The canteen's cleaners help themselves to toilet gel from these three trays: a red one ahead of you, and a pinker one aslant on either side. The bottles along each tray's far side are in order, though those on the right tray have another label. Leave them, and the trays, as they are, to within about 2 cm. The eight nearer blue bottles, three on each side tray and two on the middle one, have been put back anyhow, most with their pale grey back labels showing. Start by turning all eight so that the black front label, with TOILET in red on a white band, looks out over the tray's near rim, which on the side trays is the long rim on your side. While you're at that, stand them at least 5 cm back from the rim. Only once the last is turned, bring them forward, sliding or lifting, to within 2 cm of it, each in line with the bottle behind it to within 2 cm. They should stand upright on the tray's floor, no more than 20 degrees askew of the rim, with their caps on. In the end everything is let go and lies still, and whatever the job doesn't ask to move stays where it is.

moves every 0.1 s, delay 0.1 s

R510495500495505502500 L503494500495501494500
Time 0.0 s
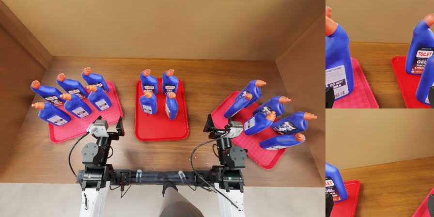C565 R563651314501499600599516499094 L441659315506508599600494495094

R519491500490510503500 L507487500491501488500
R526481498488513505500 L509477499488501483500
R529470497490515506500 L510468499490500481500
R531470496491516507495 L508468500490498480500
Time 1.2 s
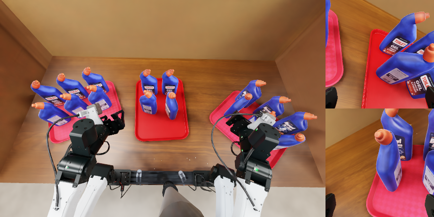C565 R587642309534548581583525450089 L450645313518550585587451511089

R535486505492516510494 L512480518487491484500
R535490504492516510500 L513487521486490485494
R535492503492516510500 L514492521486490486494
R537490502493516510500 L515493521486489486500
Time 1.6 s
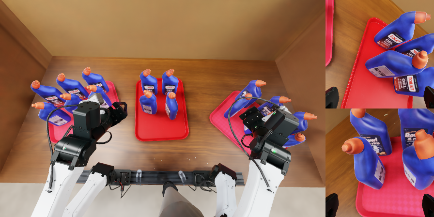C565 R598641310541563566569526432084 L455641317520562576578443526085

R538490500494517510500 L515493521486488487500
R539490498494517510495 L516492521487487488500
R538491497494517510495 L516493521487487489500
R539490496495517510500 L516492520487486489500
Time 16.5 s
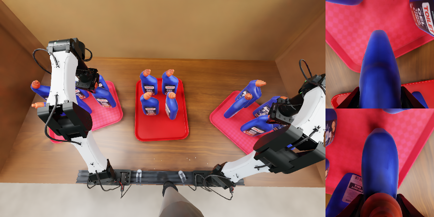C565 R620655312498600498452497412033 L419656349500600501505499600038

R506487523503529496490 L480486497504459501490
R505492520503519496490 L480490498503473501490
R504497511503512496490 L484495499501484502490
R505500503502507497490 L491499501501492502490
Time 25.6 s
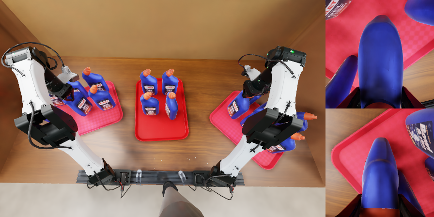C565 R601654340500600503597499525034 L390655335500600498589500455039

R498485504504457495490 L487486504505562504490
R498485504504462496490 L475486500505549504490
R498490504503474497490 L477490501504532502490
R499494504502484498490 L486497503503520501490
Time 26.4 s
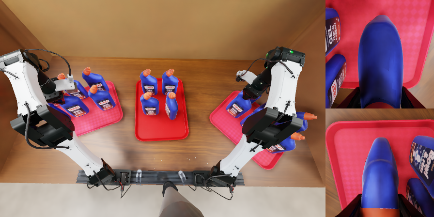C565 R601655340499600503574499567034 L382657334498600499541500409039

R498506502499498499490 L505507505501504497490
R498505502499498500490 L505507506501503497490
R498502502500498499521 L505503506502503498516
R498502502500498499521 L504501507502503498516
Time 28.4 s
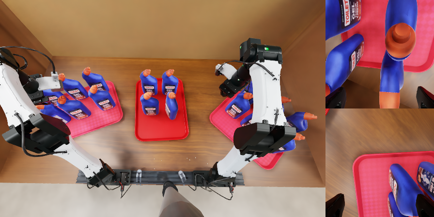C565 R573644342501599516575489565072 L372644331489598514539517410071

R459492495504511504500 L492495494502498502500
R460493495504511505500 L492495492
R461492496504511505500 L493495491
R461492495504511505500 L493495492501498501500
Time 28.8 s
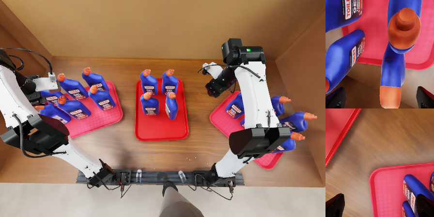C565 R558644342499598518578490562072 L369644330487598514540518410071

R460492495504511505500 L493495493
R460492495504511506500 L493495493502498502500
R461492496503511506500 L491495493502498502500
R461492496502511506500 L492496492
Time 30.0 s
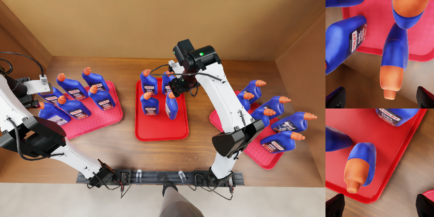C565 R518641340490597521587498549072 L362641327483597517543523413071

R480487503502507505500 L494489497
R497496503500506503500 L497505499
R501498503500505502500 L497509499497499497500
R501497503500504502500 L498507498498499498500
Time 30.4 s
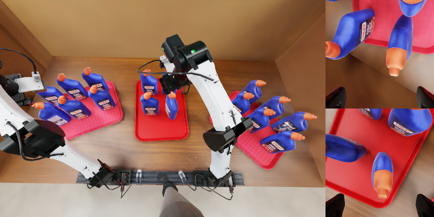C565 R510636340487596524588501547072 L361635326479595521542528414071

R501498503500504501500 L498505498
R501498503 L498504498
R502499502 L499504499
L499503499
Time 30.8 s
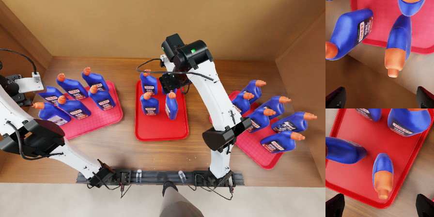C565 R510636340486596524590502544072 L361636326480596520543527414071

hold
hold
hold
hold
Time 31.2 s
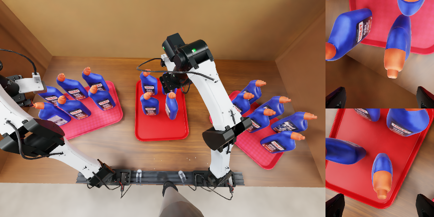C565 R510636340487596524590502543072 L360637325480596519543526414071

R500516500496499497496 L501515499496500496496
R500531500491499495500 L502529499492499492500
R501539500488499493500 L502537499491499490500
R501547500486499492500 L502545499489499488500
R501548498486499491500 L503545498489499488500
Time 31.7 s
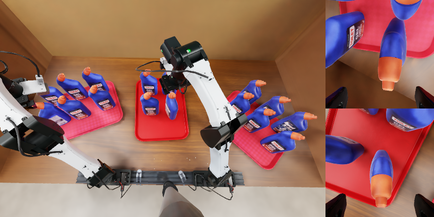C565 R510643341491598517590501543068 L360644325486598513545518412068

R502541496488499492500 L503538498491499490500
R502540495490498493500 L503538498492499491500
R502540495491498495500 L503538498493499492500
R501529496494498497460 L502528498495499494460
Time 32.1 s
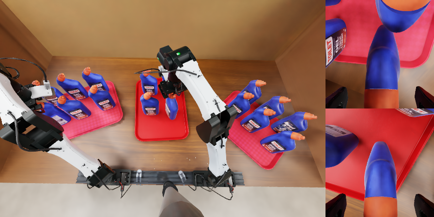C565 R510656341498600505590500543068 L361656325497600503546504411068

R501518496496499498460 L500517500497499497460
R501509497498499499460 L500507500499499499460
R500507497498499499464 L500506500499499499463
R501507497498498499465 L501506500499499499464
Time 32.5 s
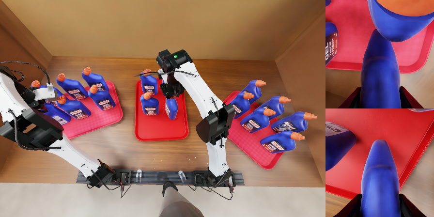C565 R510660341499600502590499543036 L362660324499600500546500411036

R501507498498498499465 L500506500499499499464
R500487498502499501490 L500486500503499503490
R500467498507499504490 L500466500507499507490
R499468500507493504490 L491466502508491508490
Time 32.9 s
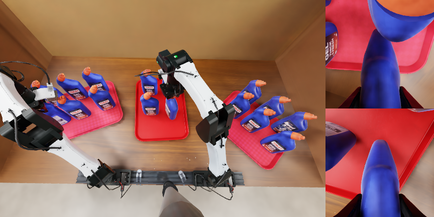C565 R510660341499600502590500543036 L362660324499600500546500411036

R498469501508488504490 L480467504510483509490
R498472502508480504490 L481469505511464508490
R498475501507474503490 L488477503510449504490
R499475501508470502490 L495480503509435501490
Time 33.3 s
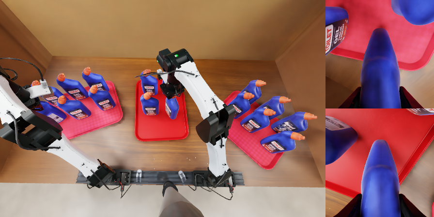C565 R511658340499600503585499553036 L358657325496600504563506423036

R498475502508468502490 L497479504510427500490
R499475501508467502490 L497477504511421500490
R498475501507467502490 L497476504511419500490
R498475500507466502490 L497476504511417500490
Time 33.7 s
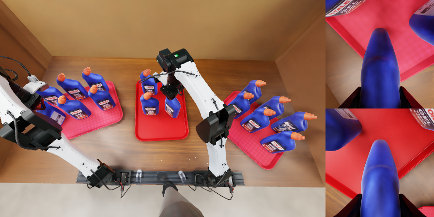C565 R511658340498600503566499575036 L358658324496600504598505481036

R498475501508466503490 L497476504511417500490
R498477502508466502490 L497476504511416500490
R499477500507466502490 L497476504511416500490
R499477500507466502490 L497476504511416500490
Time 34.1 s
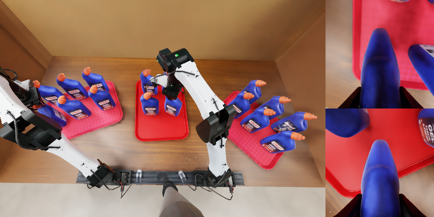C565 R511658340498600503540498592036 L358658325496600504581501558036

R499477500507466502490 L497477504511416500490
R499477500507470502490 L497477504511419500490
R499477500507474502490 L496477504511422500490
R495477494506479502490 L493476500510437502490
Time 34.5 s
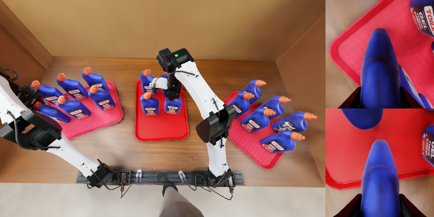C565 R511658340498600502511498599036 L359658325495600504514497599036

R490477489505483502490 L488476496509450503490
R492482491504489502490 L489481496506468503490
R493486493503492502490 L492486498504482503490
R496490494502495501490 L495490501502491503490
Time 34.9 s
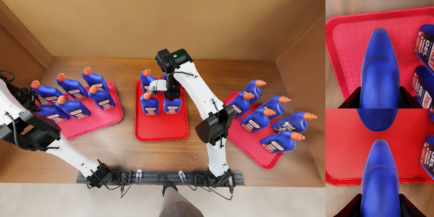C565 R510658339497600502498498600036 L357658324496600504467495594036

R498494495501497500490 L497491503502496503490
R498497495 L498491502502498503490
R498499496501497500490 L498492502501499502490
R498501496500497500490 L499497501
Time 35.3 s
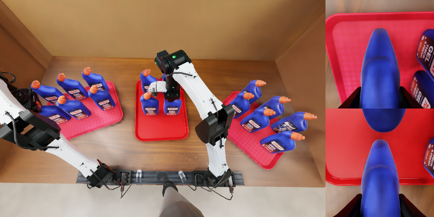C565 R510659338499600500496500600036 L357660324497600503462496593036

R497502497500497500490 L498501501499500500490
R497502497500498500519 L499501501499500500518
R497501497500498500519 L499501501499500500518
R497501497500498500517 L498501502500500501516
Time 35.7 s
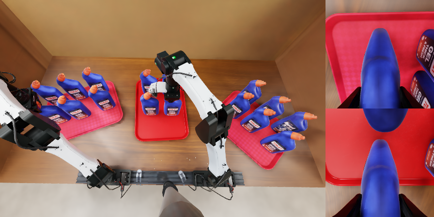C565 R510660338499600500496500600045 L357660324498600503462497593045

R497499497 L498497501
R497499497 L499495501
R497498497 L500495500
R497481497504498503518 L499479501504500506519
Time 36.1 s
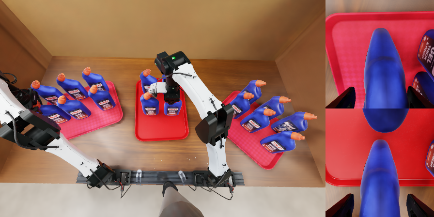C565 R510661338499600500496500600054 L357661324499600502462497593053

R497464498509498505518 L499462501507500509519
R512446495512501507509 L499444501510506514509
R527429493516504510500 L498427502513511519500
R525439493514504508500 L500437500511511517500
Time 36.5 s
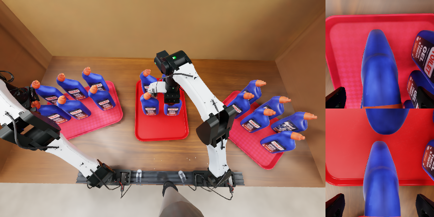C565 R510655337496600504495495600072 L355656325493600507463491593071

R519462495509503505500 L502457499507508511500
R510489497 L503478498502505506500
R506502498 L502488499501504503500
R504499499 L502489499501503503500
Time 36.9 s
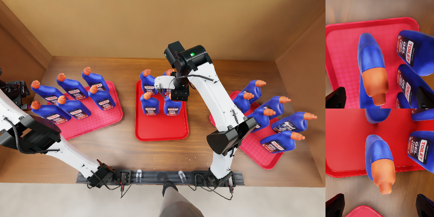C565 R515643336490598514498485599072 L355645325484598515470481593071

R504498499 L502489499501503503500
R503497499 L502489499501502503500
R503497499 L502490499501502503500
R503497499 L502491499
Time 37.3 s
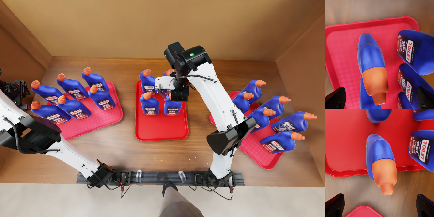C565 R515643335491599514498486599072 L355645325484598515472481594071

R502497500 L501493499
R502497500 L501498499
R502497500
R501497500 L499502500
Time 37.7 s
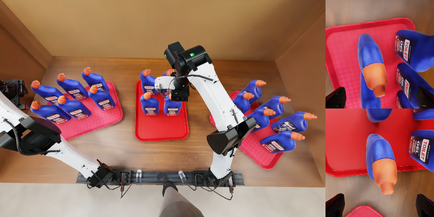C565 R515643335491599514498486599072 L355642325482597516473479594071

R501497500 L500502499
R500497499 L500502500
R500498500 L500502500
L500502500
L500502500
L500502500
L500502500
R512500496500503500500 L500502500498510501500
R525500492500505500500 L500502500495520503500
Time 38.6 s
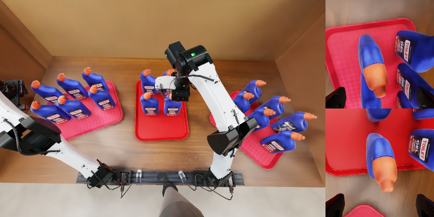C565 R516643335491599514498486599072 L355642325482597516474479594071

R534499490500507500500 L500502500492536505500
R535499491501508500500 L500502500490547507500
R533502491501507500500 L500502501489555509500
R533504491500507500500 L500502501488559509500
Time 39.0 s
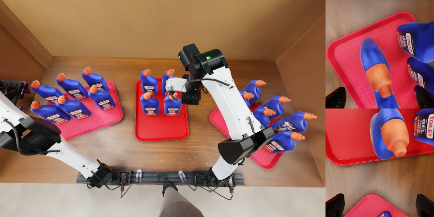C565 R527641331492599515507485599072 L355642324482597516506485599071

R534504491500507500500 L500502500488561509500
R534504491500506499500 L500502500487562510500
R533504491500506499500 L499502501488562510500
R532504492500506499500 L499502501487562510500
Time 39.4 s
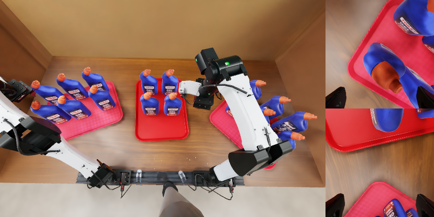C565 R540641326494599516516485598072 L355642324482597516561498580071

R533505492500506499500 L500502501488562509500
R534505492500506499500 L500502501488563509500
R534505492499506499500 L500502502488563509500
R533504492500506499500 L501502502488563509500
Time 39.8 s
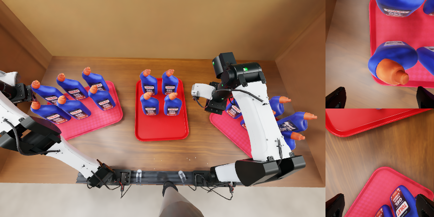C565 R552641322497598517525484596072 L355642323482597515594513531071

R533505492499505499500 L501502502489556508500
R533505491499505499500 L501502502490549507500
R530505492499504499500 L516502504494537504500
R526506493499504499500 L531502506496527502500
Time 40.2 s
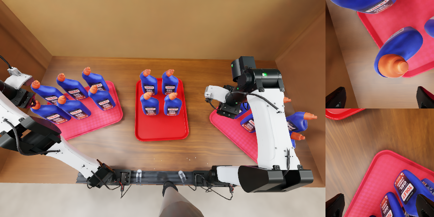C565 R564641318499598518533483593072 L355643323482597514595521477071

R522506494499503499500 L540499509499520501500
R522506495498503499500 L543494509501517501500
R523506495498503499500 L543495508502514501500
R523506495498503499500 L540499508501513500500
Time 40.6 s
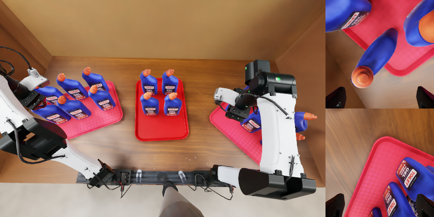C565 R573641315502598518539482590072 L367643324484598515587521456071

R523506494498503499500 L542500508501512499500
R523505494498503499500 L542501509501512499500
R523505494498503500500 L540501509502511499500
R523506493498503500500 L541500509502511499500
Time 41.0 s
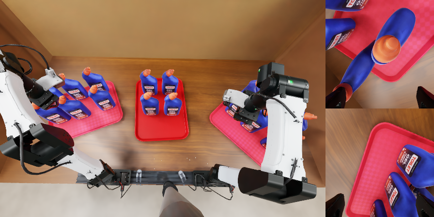C565 R581641313504598518544482588072 L381642326487598516580520444071

R523506493498503500500 L542500508502511499500
R521506493498502500500 L541501508502511499500
R522506494498502500500 L541501509502511499500
R523506494498503500500 L542502509501511498500
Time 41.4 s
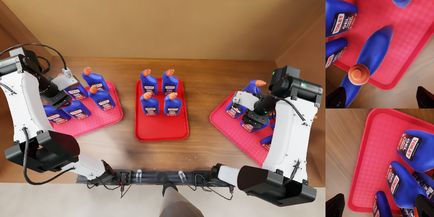C565 R589641310506598517549482585072 L395642328489598518572521433071

R522506495498503500500 L541502508501510498500
R523506496498503500500 L541502508501509498500
R524506497498503500500 L542502507501509497500
R525506498498503500500 L541502507501508497500
